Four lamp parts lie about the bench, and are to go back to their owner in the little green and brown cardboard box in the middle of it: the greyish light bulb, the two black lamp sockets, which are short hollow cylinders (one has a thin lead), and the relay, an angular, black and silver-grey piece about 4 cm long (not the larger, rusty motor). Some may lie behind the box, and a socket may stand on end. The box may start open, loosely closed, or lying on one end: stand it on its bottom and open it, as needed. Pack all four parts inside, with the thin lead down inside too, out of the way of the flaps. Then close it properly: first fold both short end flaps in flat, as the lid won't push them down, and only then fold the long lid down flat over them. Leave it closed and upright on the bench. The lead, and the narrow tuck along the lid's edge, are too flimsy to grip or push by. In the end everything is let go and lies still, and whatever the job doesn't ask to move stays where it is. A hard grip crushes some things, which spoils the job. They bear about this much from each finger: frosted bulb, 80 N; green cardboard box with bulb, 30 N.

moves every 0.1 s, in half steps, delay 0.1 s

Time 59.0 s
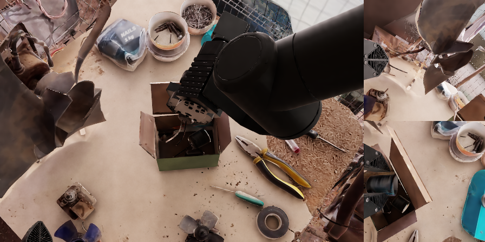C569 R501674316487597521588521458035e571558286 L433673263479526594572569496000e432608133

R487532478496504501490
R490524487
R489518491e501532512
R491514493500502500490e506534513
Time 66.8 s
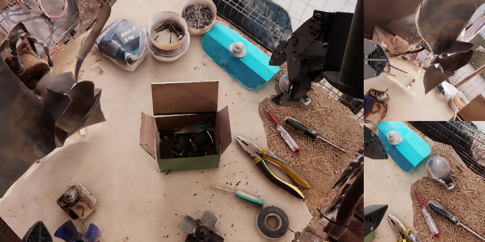C569 R550681337484597515497515401078e614585282 L433673263479526594572569496000e432608133

R546530538497524506500
R547532540499526506500
R546530536499524506500
R531516526500516504500
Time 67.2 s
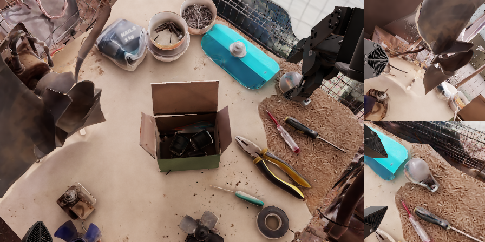C569 R559689342482597515480512403079e616589281 L433673263479526594572569496000e432608133

R525512523500512504500
R521512525501512504500
R525512523500512502500
R518508520500510502500
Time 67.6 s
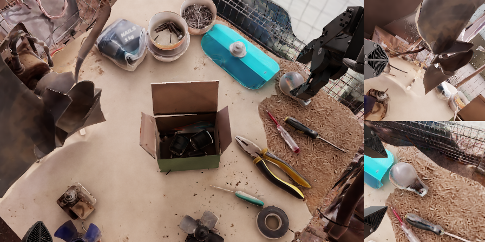C569 R564693345482597515472510404079e617592280 L433673263479526594572569496000e432608133

R514504520502508502500
R510502517502506502500
R508500515502506502500
R508500515502506502500
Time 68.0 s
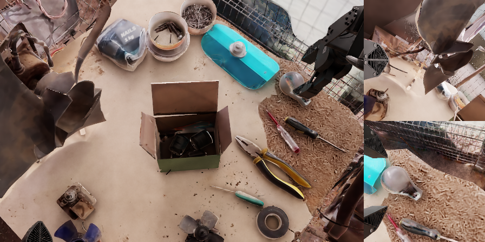C569 R567695347482597515468509406079e617593280 L433673263479526594572569496000e432608133

R510500517502506500500
R512498518502506500500
R504496515
R501494512
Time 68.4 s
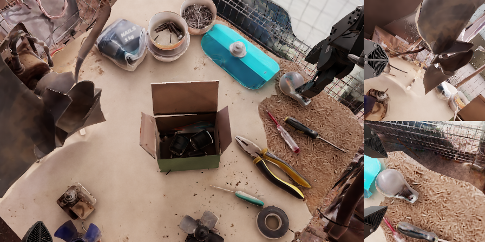C569 R569697348482597515465508407079e617594280 L433673263479526594572569496000e432608133

R497492510
R497492510
R497492510
R499494508
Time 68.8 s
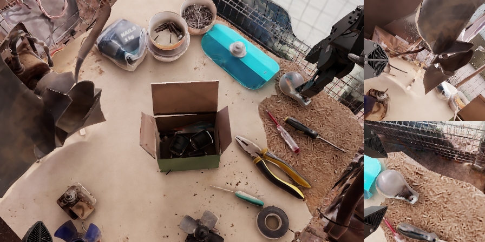C569 R569696348481597516465509407079e617594280 L433673263479526594572569496000e432608133

R499496506
R500496504
hold
hold
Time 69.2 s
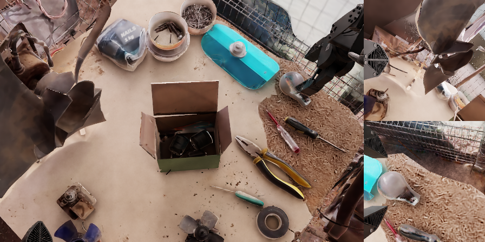C569 R569696349481597516465509407079e616595280 L433673263479526594572569496000e432608133

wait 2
R494528503500502502500
R485558508500504502500
R482576502498506500500
R486550498
